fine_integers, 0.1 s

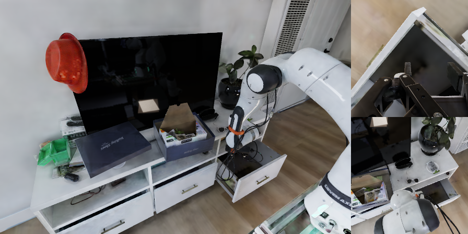R 479 -144 399, -11 -19 -98, 75 63 -21, 53. Camera -40 615 1229, 74 -40 -53, -47 -88 1
47880,-14404,39908,-13002,-28191,3470,5321

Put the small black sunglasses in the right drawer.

48801,-13415,45112,-16214,-26604,3333,5348
